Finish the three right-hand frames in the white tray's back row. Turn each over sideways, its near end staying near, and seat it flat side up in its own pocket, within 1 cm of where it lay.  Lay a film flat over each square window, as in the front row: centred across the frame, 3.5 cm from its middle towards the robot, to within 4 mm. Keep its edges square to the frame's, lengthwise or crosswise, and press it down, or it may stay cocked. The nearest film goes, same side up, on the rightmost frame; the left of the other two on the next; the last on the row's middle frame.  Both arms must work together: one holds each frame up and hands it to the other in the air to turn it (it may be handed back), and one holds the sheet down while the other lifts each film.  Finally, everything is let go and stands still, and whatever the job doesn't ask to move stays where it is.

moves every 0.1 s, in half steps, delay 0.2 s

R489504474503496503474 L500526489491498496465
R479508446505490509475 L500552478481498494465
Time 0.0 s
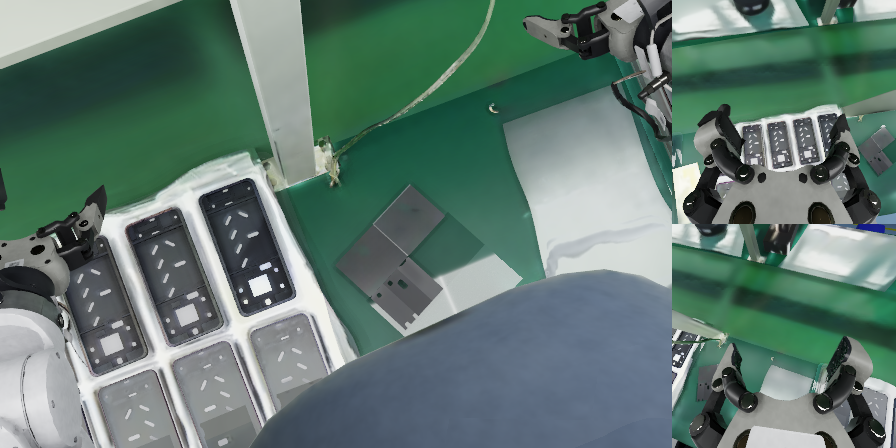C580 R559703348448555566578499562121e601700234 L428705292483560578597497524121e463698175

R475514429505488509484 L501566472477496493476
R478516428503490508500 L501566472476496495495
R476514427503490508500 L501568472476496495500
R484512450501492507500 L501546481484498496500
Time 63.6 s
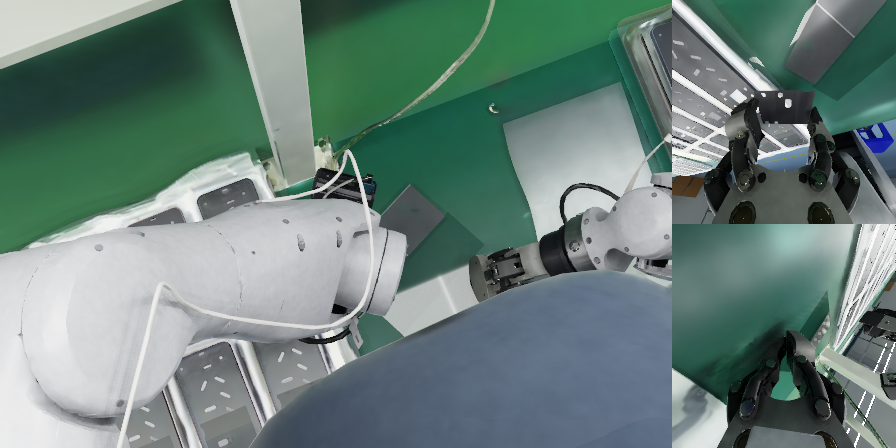C580 R542767277431570481431429488000e635667261 L499753273494600500596506474062e461624255

R513516490 L465502507500540500500e471502497
R513516490 L472504506499536497500
R513516490 L469506507498538499500
R513516490 L465506512500538500500
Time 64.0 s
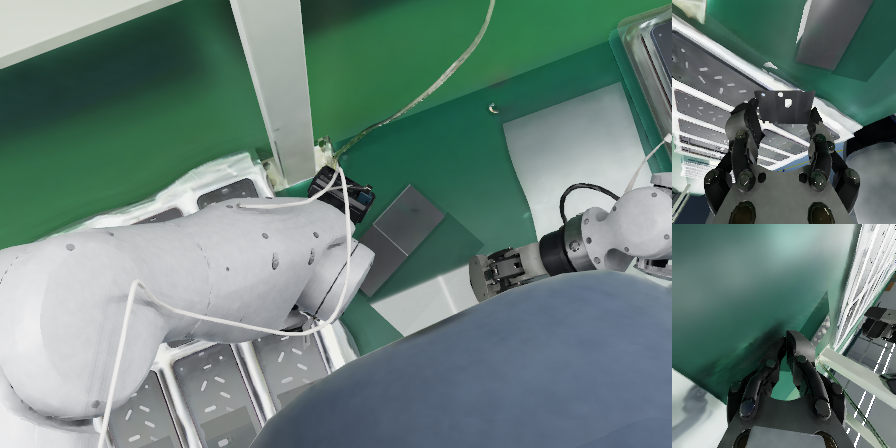C580 R542767277431570481431429488000e635667261 L492753275495600502585505447062e458622254

R513516490 L463506515502538501500e480502496
R513516490 L467506517502538501500e476506496
R513516490 L483504510500520500500
R513516490 L485504509500518500500
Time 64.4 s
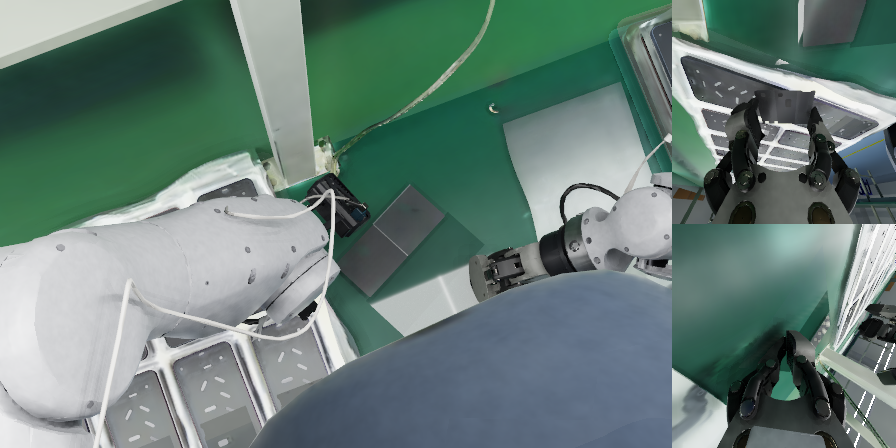C580 R542767277431570481431429488000e635667261 L485755276497600503566504425062e456621254

R513516490 L483504510501524498500
R513516490 L479504513500524500500
R513516490 L487500510502512501500e484506498
R513516490 L492500510502510501500e482506497
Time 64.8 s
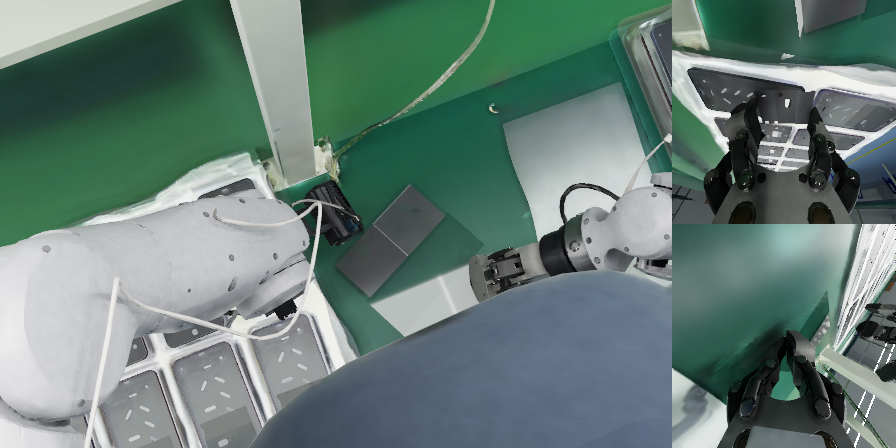C580 R542767277431570481431429488000e635667261 L481756277498600502554503416062e455622254

R513516490 L496502505499512497500
R513516490 L493502506501514498500
R513516490 L487502510502514501500
R513516490 L488502508500516500500
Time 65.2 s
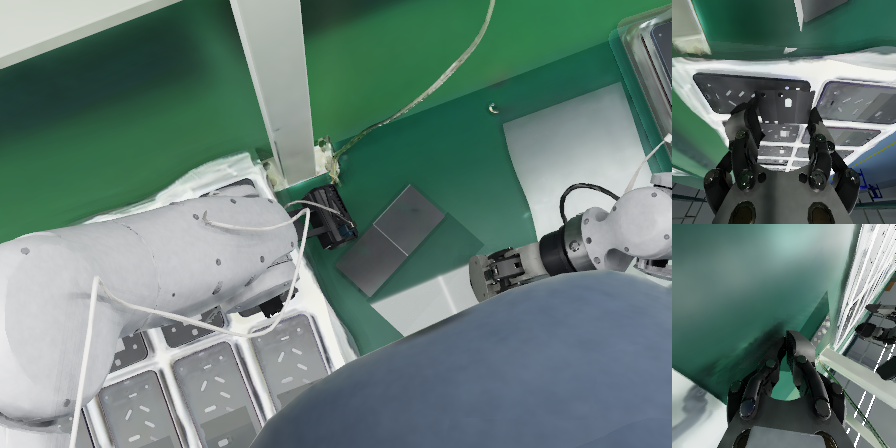C580 R542767277431570481431429488000e635667261 L479756278499600502544503410062e452622253

R513516490 L492500508502510501500
R513516490 L497500507e492504499
R513516490 L502500505e492506499
R513516490 L506500502
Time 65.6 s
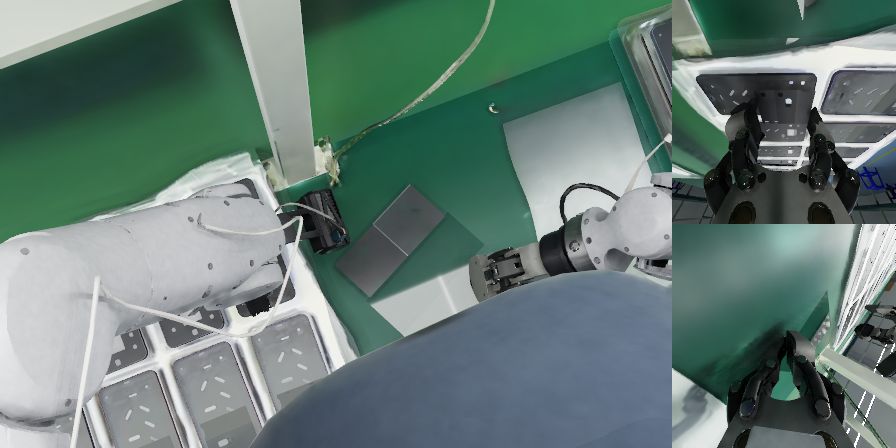C580 R542767277431570481431429488000e635667261 L476756279499600503537503407062e452622253

R513516490 L505498504
R513516490 L505498504
R513516490 L503498503
R513516490
R513516490
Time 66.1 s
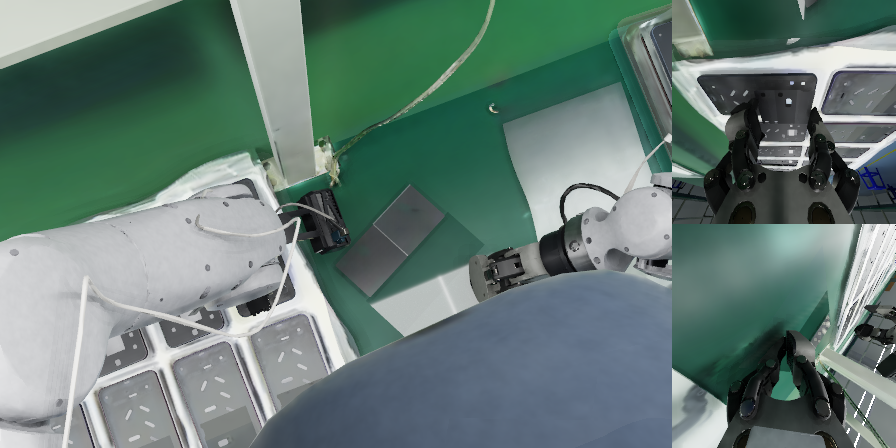C580 R542767277431570481431429488000e635667261 L476757279499600503537503407062e451623253

R513516490
R513516490
R513516490
R513516490
R513516490
R513516490 L499516502
R513516490 L497530503
R513516490 L496532498
R513516490 L498524495
R513516490 L500514496
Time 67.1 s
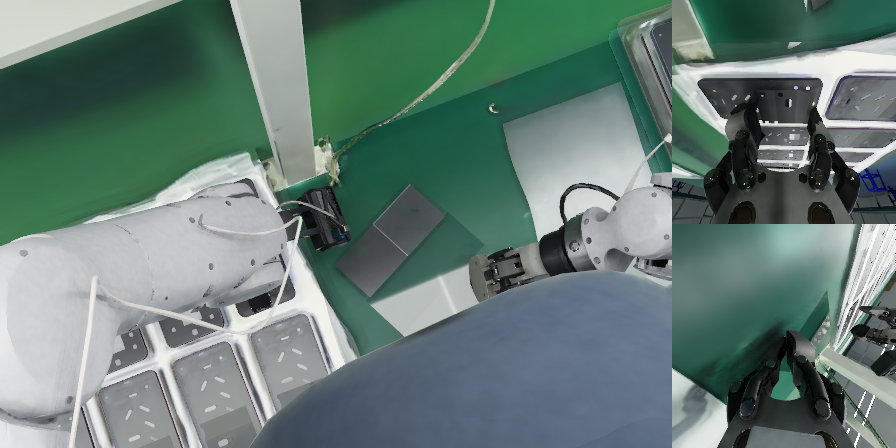C580 R542767277431570481431429488000e635667261 L476760280499600504537504407062e451625253

R513516490 L501510498
R513516490 L501506498498500499514e490510498
R513516490 L499502497498500499509e488508497
R513516490 L499502497498498499505
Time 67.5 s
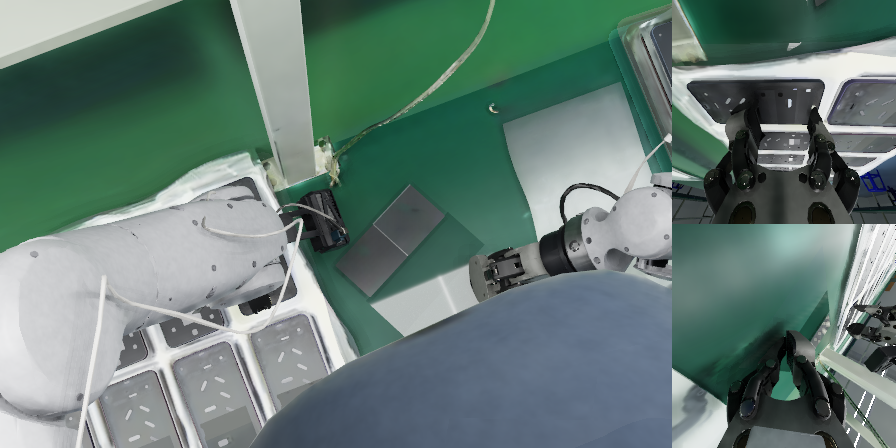C580 R542767277431570481431429488000e635667261 L476762280499600504537504407064e452628253

R513516490
R513516490
R513516490
R513516490 L503486499
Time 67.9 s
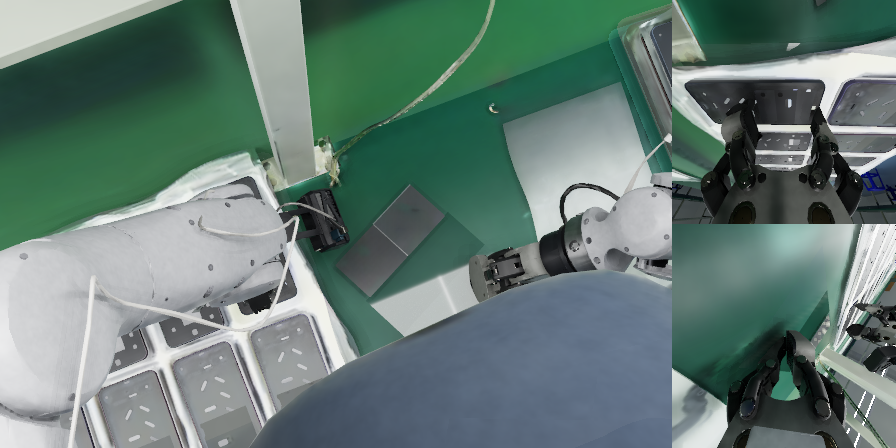C580 R542767277431570481431429488000e635667261 L476762280499600503537503407071e450629253

R513516490 L504470500
R513516490 L504476502502500501463
R513516490 L499490502502500501463
R513516490 L499498497500500500475
R513516490 L500498500500500500494
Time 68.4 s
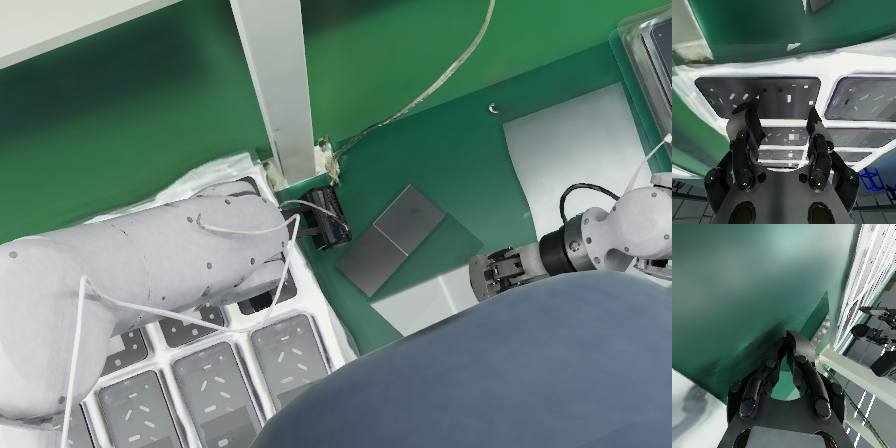C580 R542767277431570481431429488000e635667261 L477759280499600503537504407050e450626253

R513516490
R513516490
R513516490
R513516490 L500512500
R513516490 L500524500
R513516490 L500524496
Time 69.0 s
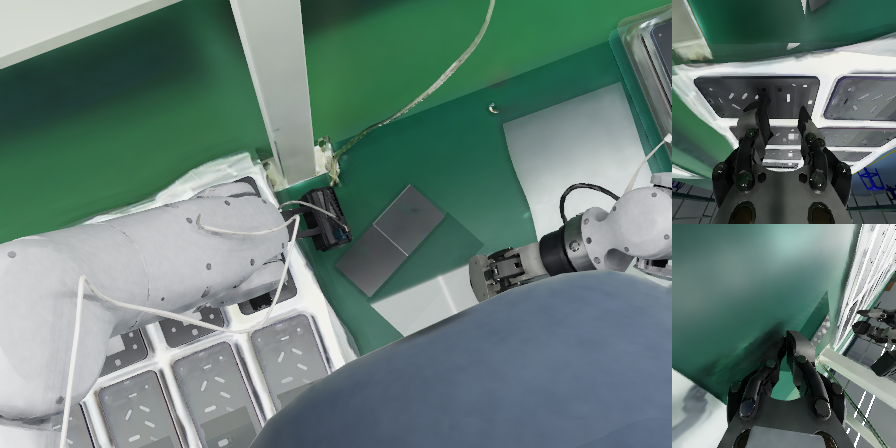C580 R542767277431570481431429488000e635667261 L477759280499600503537504407035e450625253

R513516490 L501516492
R513516490 L500508494
R513516490 L500506494
R513516490 L500490496
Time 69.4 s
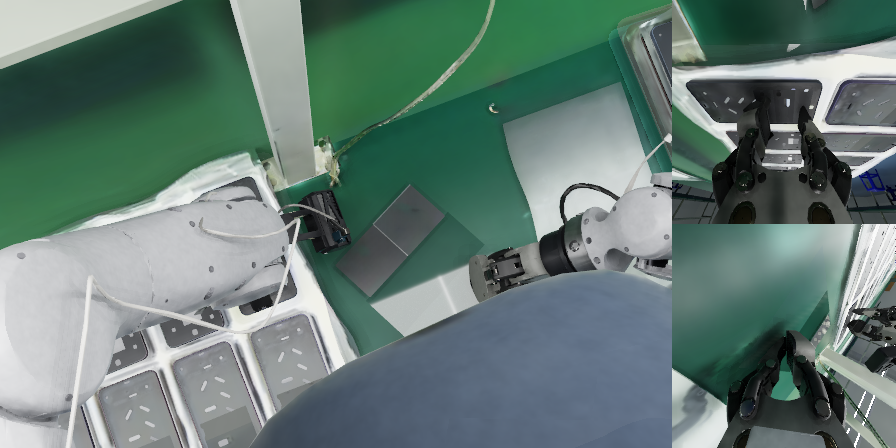C580 R542767277431570481431429488000e635667261 L476762280499600503538504407035e450628253

R513516490 L500474496
R513516490 L526464500498490499525
R513516490 L552462511499480497525e502488501
R513516490 L563468511499482497517e504498502
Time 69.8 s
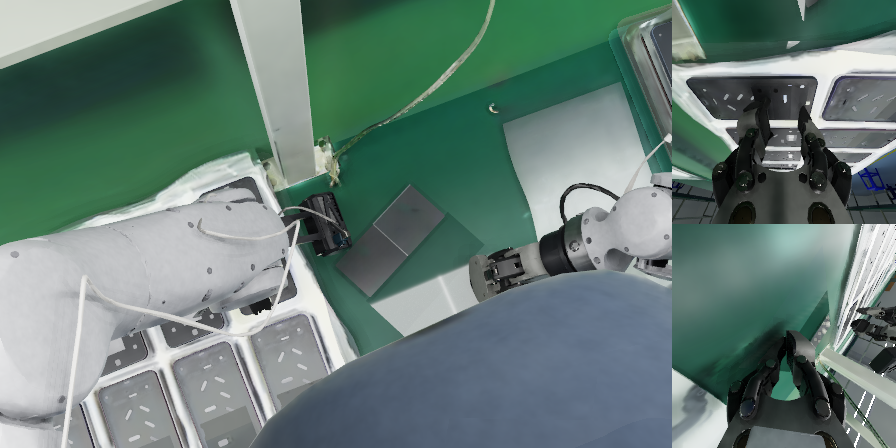C580 R542767277431570481431429488000e635667261 L477759279498600503539503408039e450626253

R513516490 L568480509499482497500
R513516490 L572490510501480498500
R513516490 L570496509501482498500
R513516490 L568506509498480499500
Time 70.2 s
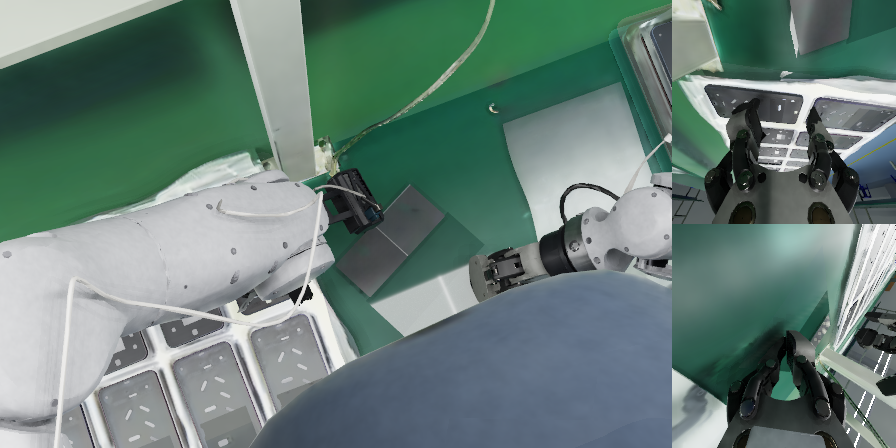C580 R542767277431570481431429488000e635667261 L488753281499600502552503414059e452626253

R513516490 L567514510498480499500
R513516490 L566514508499482497500e520550499
R513516490 L540510503499490497500e502538496
R513516490 L532514502499490497500
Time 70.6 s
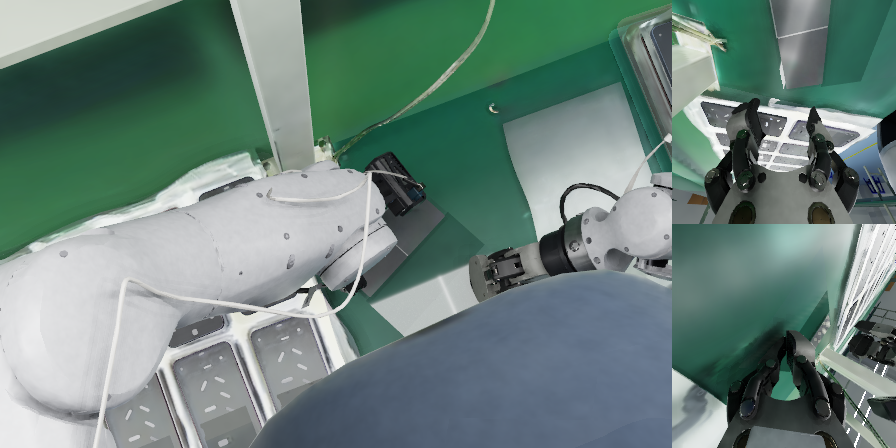C580 R542767277431570481431429488000e635667261 L501754283498600501563502422060e458631254

R513516490 L524518505500490500500
R513516490 L530520501500490500500
R513516490 L523518501498492499500e504536495
R513516490 L519514501498494499500e499534493
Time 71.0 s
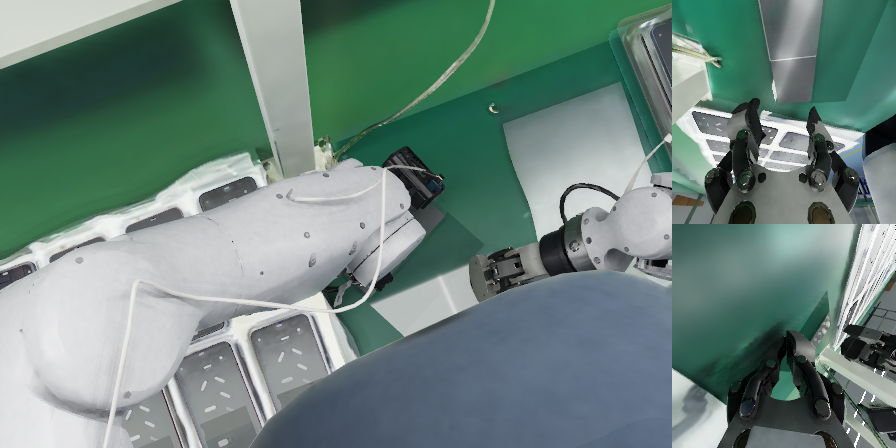C580 R542767277431570481431429488000e635667261 L507757284499600501569502427060e460637254

R513516490 L514510502499494497500
R513516490 L513508501501494498500
R513516490 L512510503
R513516490 L514510502500496500500
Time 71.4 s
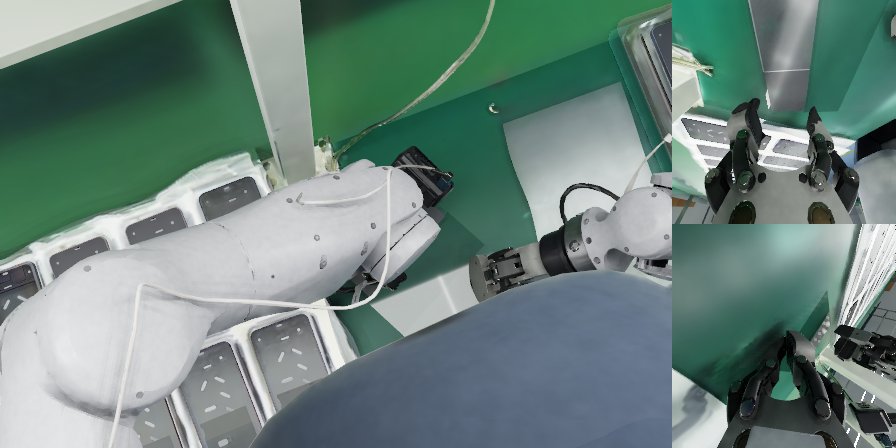C580 R542767277431570481431429488000e635667261 L510759284499600500572501430060e461643253

R513516490 L513508501e500524494
R513516490 L507504499e496520494
R513516490 L505504498
R513516490
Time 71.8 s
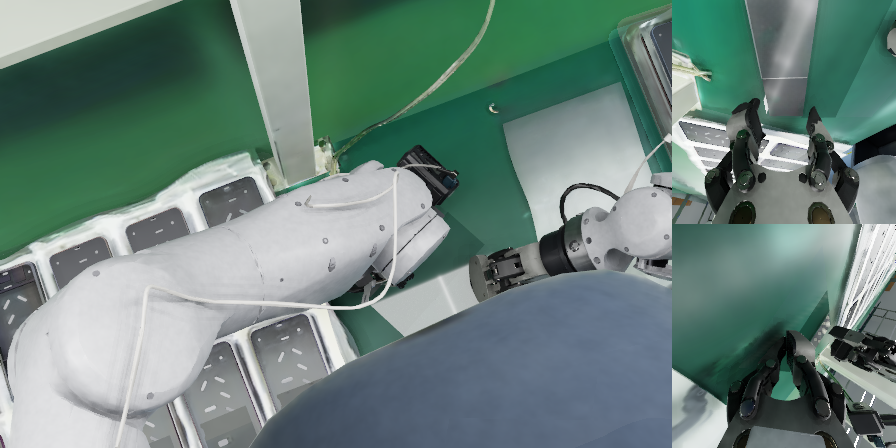C580 R542767277431570481431429488000e635667261 L512761285499600501573502431060e462645253

R513516490
R513516490
R513516490
R513516490
R513516490
R513516490
R513516490
R513516490
R513516490
R513516490
R513516490 L497510501
R513516490 L497518501
R513516490 L498518499
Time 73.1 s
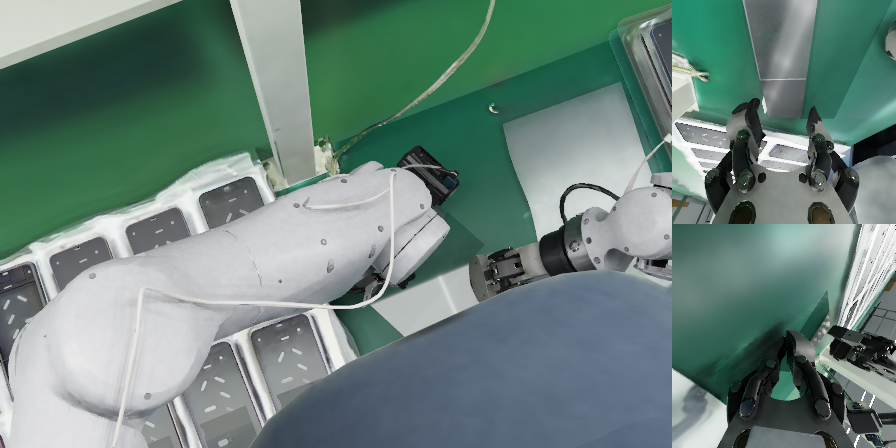C580 R542767277431570481431429488000e635667261 L513762284499600501573501432060e462647252

R513516490 L501516498
R513516490 L500514500e497524492
R513516490 L500512500e493524491
R513516490 L502510496
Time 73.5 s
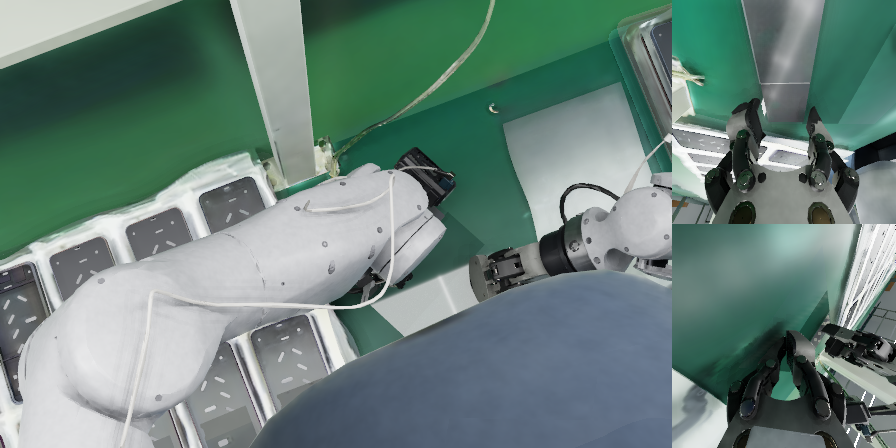C580 R542767277431570481431429488000e635667261 L512765285499600501573501432060e463649252

R513516490 L501508498
R513516490 L499508497
R513516490 L499508497
R513516490 L499506497
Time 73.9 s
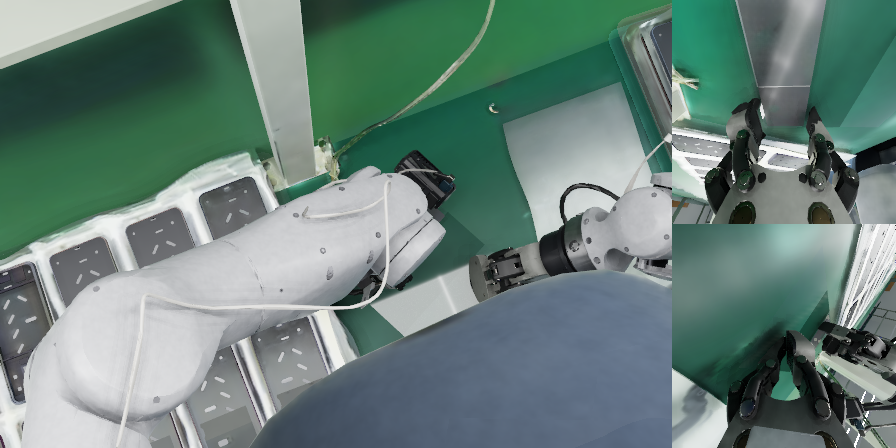C580 R542767277431570481430429488000e635667261 L512767284499600501573501432060e462652250

R513516490 L499504497e493510495
R513516490 L499502497e493508495
R513516490
R513516490
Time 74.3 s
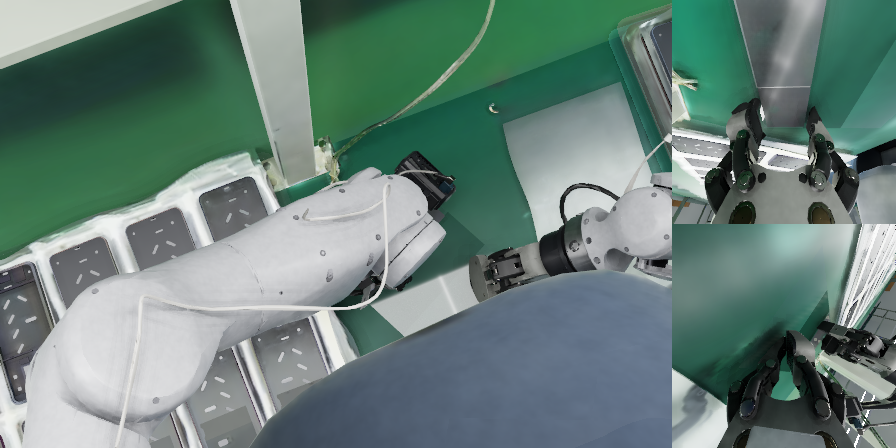C580 R542767277431570481430429488000e635667261 L512767284499600501573501432060e462653250

R513516490 L499504497
R513516490
R513516490
R513516490
R513516490
R513516490
R513516490
R513516490
R513516490 L500502500
R513516490 L500500500
R513516490 L500500500500500500489
R513516490 L500500500500500500489
R513516490 L500500500500500500492
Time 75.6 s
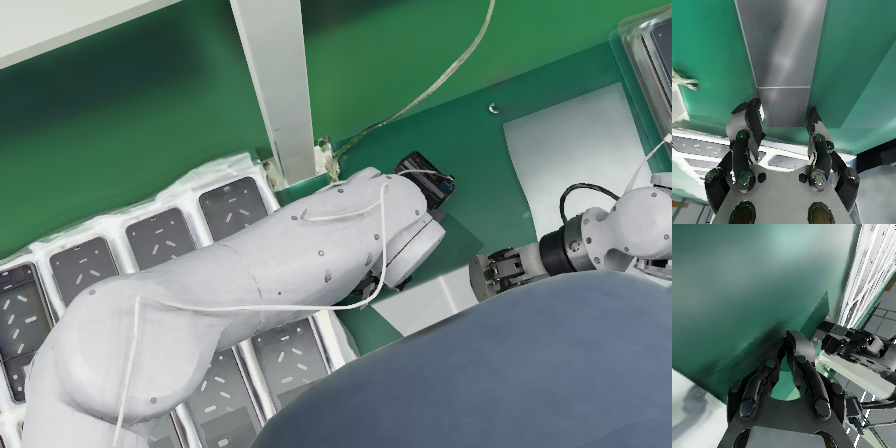C580 R542767277431570481430429488000e635667261 L512767284499600501573501432060e462654250

R513516490
R513516490
R513516490
R513516490 L501502498498502499488
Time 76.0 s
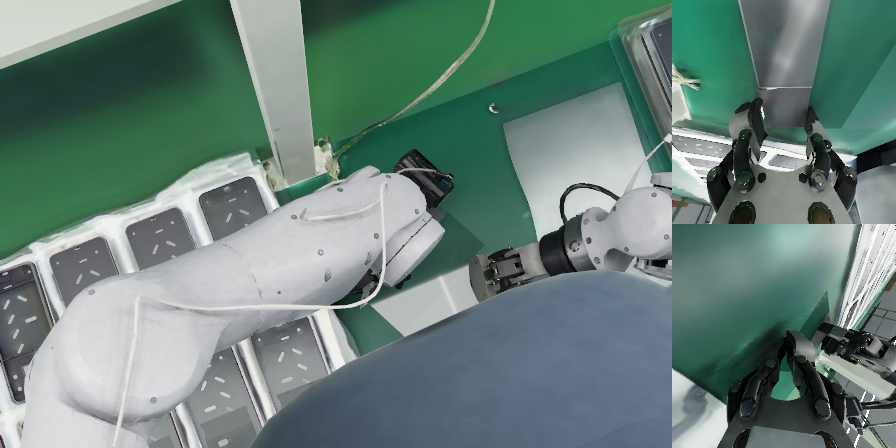C580 R542767277431570481430429488000e635667261 L512767285499600501573501432053e462653250

R513516490
R513516490
R513516490
R513516490
R513516490 L501500498503500503490
